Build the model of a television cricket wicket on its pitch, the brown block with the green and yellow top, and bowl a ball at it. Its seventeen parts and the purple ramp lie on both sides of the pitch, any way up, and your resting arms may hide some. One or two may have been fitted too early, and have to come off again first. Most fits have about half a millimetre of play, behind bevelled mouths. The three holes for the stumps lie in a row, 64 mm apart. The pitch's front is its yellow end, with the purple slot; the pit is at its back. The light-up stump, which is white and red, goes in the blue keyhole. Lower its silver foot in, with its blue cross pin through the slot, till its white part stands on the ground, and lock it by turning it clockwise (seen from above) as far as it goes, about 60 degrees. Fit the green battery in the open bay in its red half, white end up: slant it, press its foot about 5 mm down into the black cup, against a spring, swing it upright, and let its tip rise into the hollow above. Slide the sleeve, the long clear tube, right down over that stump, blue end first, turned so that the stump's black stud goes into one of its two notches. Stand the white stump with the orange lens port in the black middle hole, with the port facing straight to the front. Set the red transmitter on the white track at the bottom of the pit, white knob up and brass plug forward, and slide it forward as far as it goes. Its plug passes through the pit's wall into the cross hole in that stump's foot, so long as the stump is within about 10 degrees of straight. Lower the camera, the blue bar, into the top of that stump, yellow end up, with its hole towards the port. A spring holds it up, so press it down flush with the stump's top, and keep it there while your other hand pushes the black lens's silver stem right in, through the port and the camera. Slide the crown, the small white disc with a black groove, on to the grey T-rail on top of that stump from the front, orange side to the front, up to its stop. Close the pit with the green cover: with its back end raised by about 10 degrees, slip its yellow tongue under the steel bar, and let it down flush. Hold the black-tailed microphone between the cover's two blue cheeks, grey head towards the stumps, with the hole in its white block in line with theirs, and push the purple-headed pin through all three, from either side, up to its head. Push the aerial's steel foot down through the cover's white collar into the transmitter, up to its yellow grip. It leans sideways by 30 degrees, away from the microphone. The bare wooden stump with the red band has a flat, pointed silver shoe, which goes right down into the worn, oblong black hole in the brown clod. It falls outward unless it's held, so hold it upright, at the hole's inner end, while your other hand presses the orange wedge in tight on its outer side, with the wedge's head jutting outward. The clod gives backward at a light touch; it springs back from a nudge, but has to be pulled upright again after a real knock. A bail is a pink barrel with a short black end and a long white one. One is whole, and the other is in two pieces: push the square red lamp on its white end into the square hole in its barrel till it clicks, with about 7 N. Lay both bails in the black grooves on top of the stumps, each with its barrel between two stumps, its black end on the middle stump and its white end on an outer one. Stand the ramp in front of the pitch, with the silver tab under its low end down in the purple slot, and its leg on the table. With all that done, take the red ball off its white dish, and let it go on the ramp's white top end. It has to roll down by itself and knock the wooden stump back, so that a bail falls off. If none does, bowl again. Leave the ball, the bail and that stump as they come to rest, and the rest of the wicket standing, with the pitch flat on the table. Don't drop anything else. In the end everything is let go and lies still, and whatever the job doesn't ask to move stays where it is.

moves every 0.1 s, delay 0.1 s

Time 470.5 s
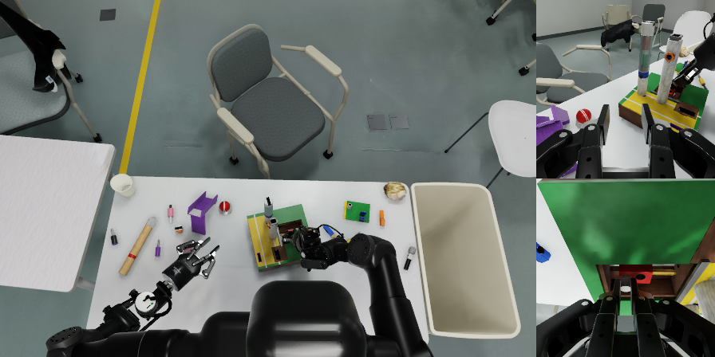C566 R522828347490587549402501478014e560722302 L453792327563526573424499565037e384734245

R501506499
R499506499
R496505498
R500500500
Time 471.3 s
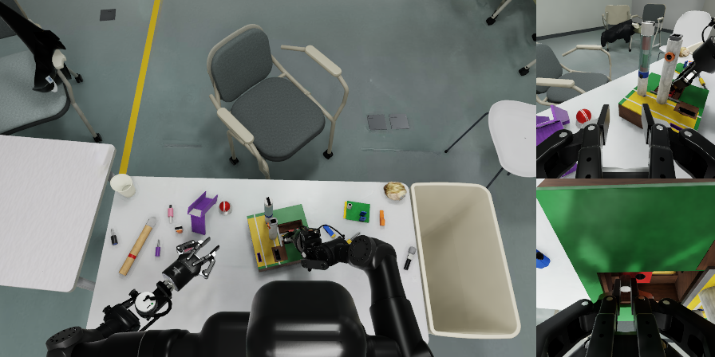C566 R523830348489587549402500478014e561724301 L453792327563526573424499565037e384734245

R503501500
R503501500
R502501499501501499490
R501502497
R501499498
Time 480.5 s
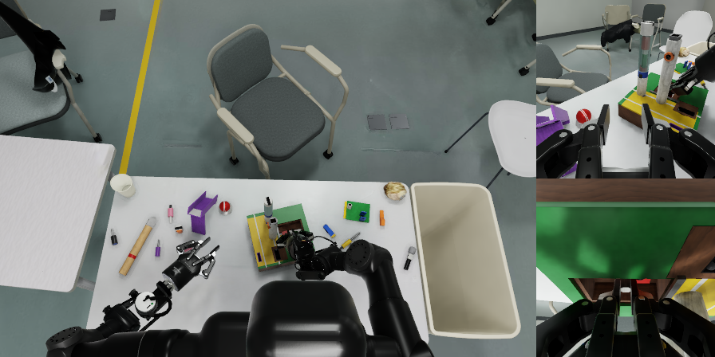C566 R516830346488582557403502476014e560730299 L453792327563526573424499565037e384734245

R494500498
R494500498
R495500498
R495500498
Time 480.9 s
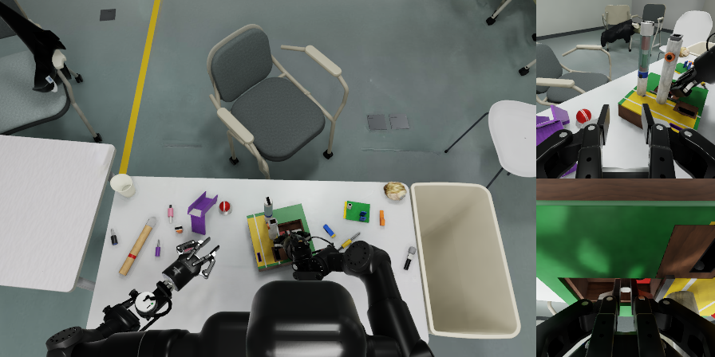C566 R514830346488582557403502476014e560731298 L453792327563526573424499565037e384734245

R496500498
R498500499
hold
hold
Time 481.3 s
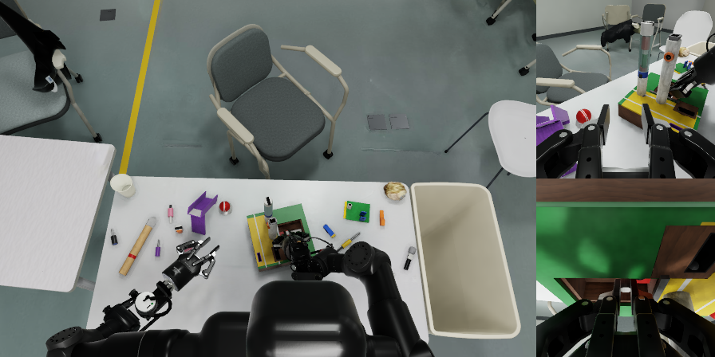C566 R513830346488582557403502477014e560732298 L453792327563526573424499565037e384734245

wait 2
R501500500
R503501500
R502501500500500500514
R502500500500500499507
R502500500
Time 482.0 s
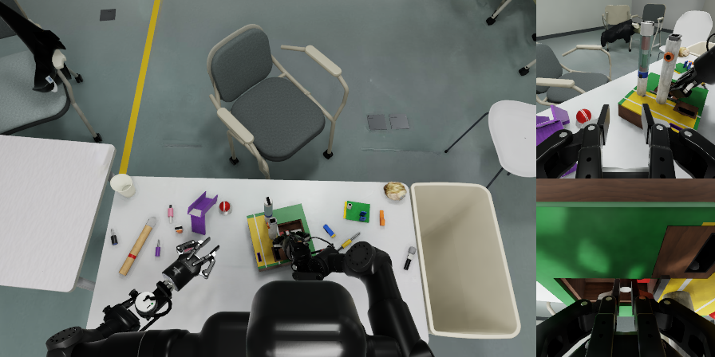C566 R513830345487582556403501476019e560732298 L453792327563526573424499565037e384734245

hold
hold
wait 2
R502490493
R504480486
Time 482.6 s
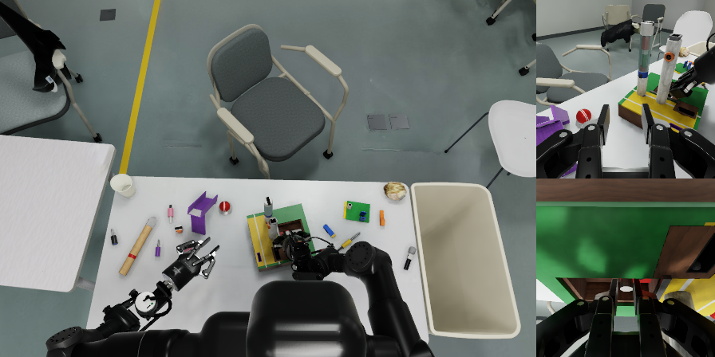C566 R514830345488582556403502476021e561731298 L453792327563526573424499565037e384734245

R505474485500501501500
R505474485500502501500
R510480490497508503500
R513484496495514505500
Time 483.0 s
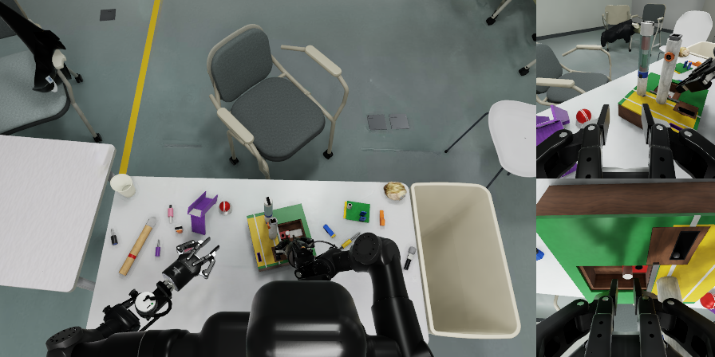C566 R516820337489583554402500481021e564721302 L453792327563526573424499565037e384734245

R518489501493516507516e512483504
R518492502493515508516
R522494505494516509510
R523496504494516510500
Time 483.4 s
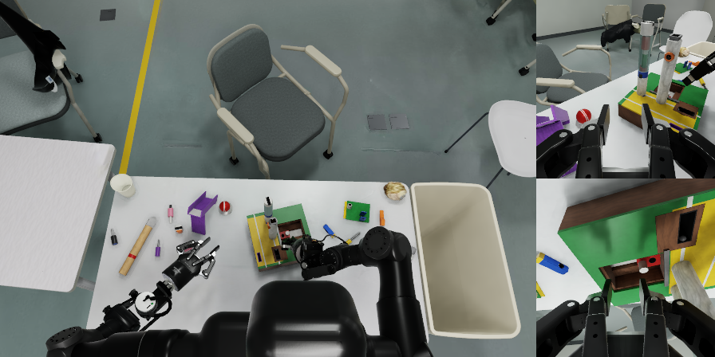C566 R523817337491588547401488504036e570715303 L453792327563526573424499565037e384734245

R525498504494516510500e524491498
R523499504494515511500e523490498
R523497507496514512500
R523498506496515513500
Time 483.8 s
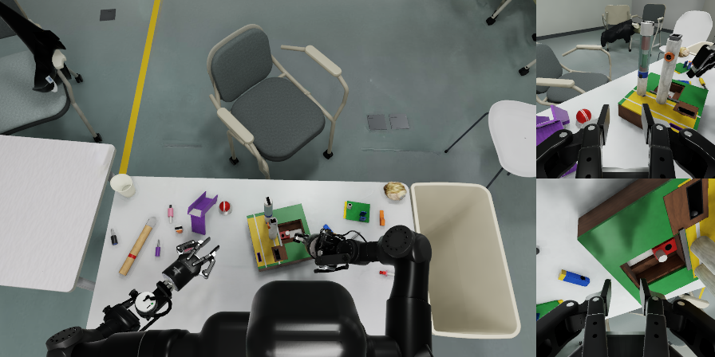C566 R531816338487590542406475524036e579713302 L453792327563526573424499565037e384734245

R524500504495515513500
R523501504496514513500
R523501505497514513500
R523501504497514514500
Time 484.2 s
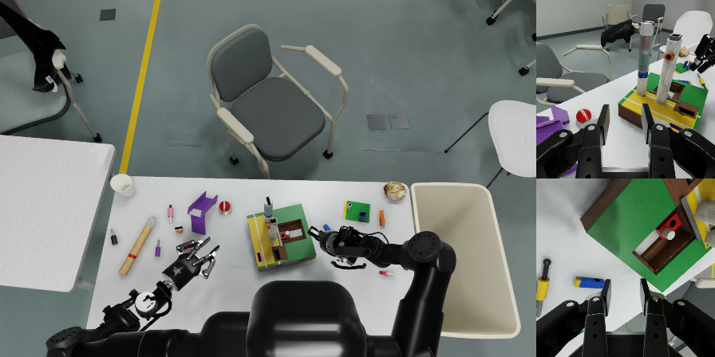C566 R539816339478589540419460544036e592714297 L453792327563526573424499565037e384734245

R522501505497513514500
R521501505497513514500
R519501505498513514500
R519502504498513515500
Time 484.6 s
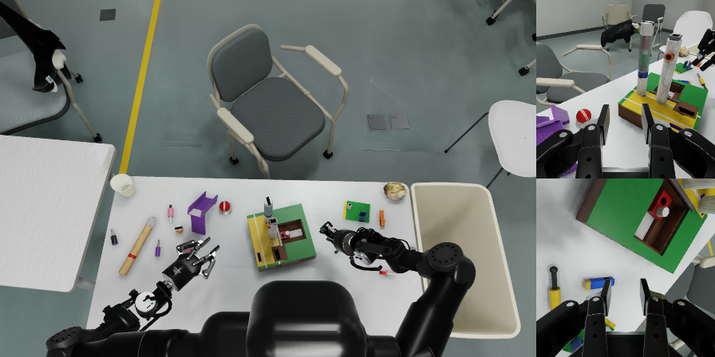C566 R546816341466584542439447558036e602717290 L453792327563526573424499565037e384734245

R518502503498513515500
R519502504498513514500
R517502504499512514500
R517503504499512514500
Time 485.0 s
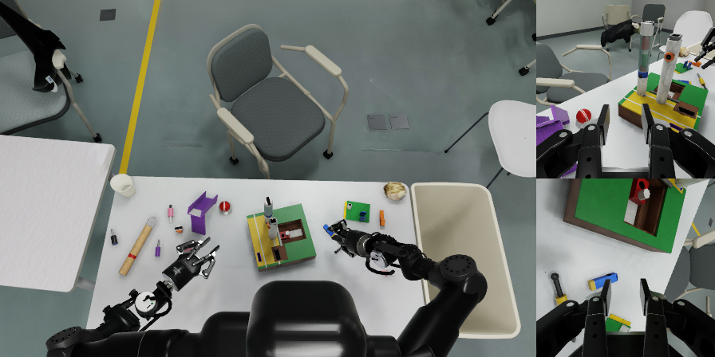C566 R552816342456577546463437569036e609720284 L453792327563526573424499565037e384734245

R517503502499513515500
R517503503499513515500
R515504502499513514500
R514504503499513514500
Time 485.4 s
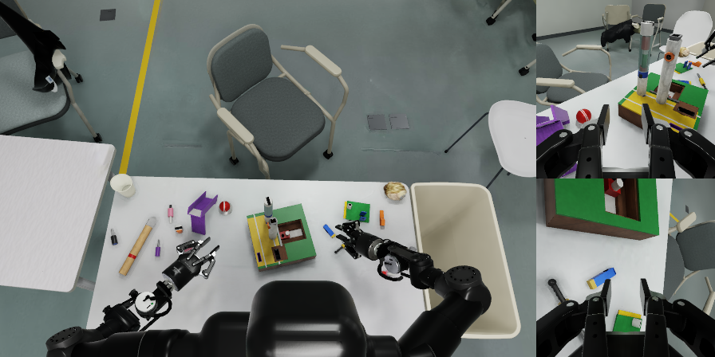C566 R558816344448565555495433574036e612725278 L453792327563526573424499565037e384734245

R513504502499512514500
R512504503500513514500
R511504502500513514500
R511505501499513514500
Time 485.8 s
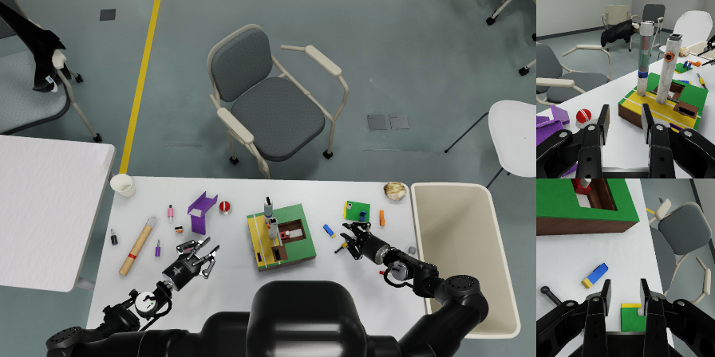C566 R562817346446553565522435572036e612731273 L453792327563526573424499565037e384734245

R511505502499513514500
R511505502499513514500
R511505503499514513500
R512506503498514513500
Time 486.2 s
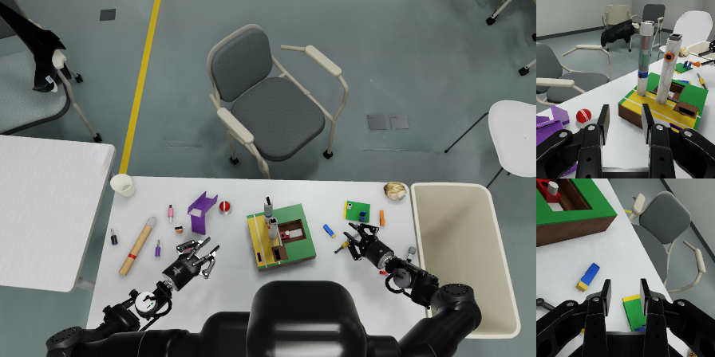C566 R567818347450543575549443566036e610737269 L453792327563526573424499565037e384734245

R511506503498514513500
R512507502498514513500
R510507502498514512500
R510507502497515511500
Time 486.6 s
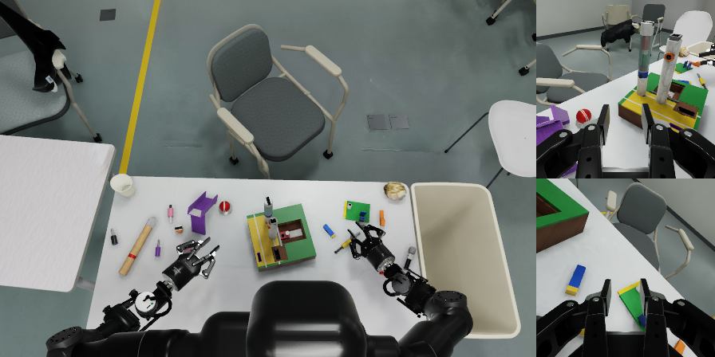C566 R571819349457537583569454556036e608742267 L453792327563526573424499565037e384734245

R508506503497515512500
R509507503498515512500
R509508503497515511500
R509508503496515510500
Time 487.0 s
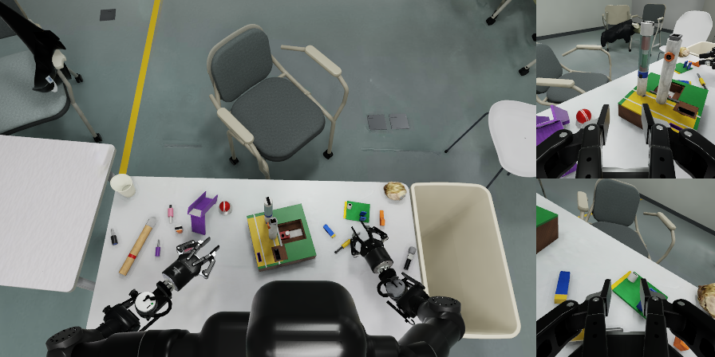C566 R576821351471534590586469540036e605747264 L453792327563526573424499565037e384734245

R510509504495516509500
R510509504495516510500
R509509505494516509500
R509510505494516508500
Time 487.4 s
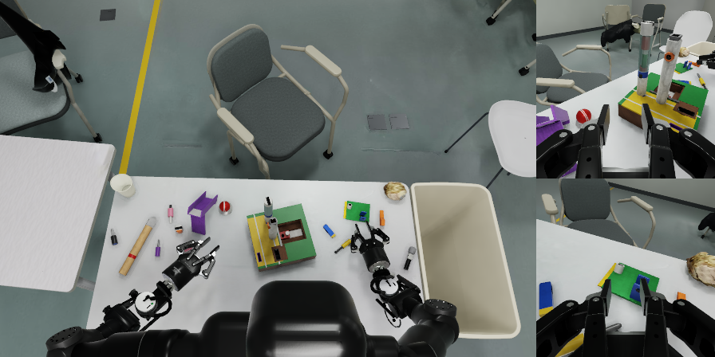C566 R581824353487537592597484520036e602750263 L453792327563526573424499565037e384734245

R503506503497509505500e494506497
R503506503496508504500
R507508503495511505500
R504505504496510504500
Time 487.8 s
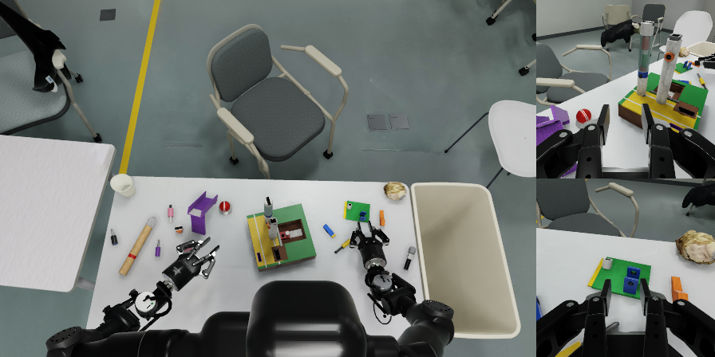C566 R584828355501542591600494502036e599752263 L453792327563526573424499565037e384734245

R502505505496509503500
R502504506496508503500
R502504506496508503500
R503505505496509503500
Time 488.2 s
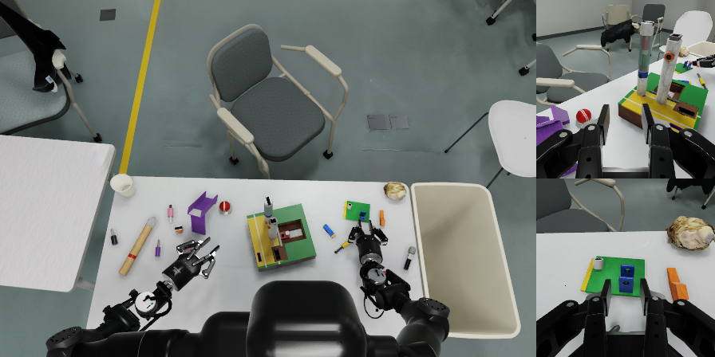C566 R585829357510548587599499490036e597753264 L453792327563526573424499565037e384734245

R501503503497505502500
hold
hold
hold
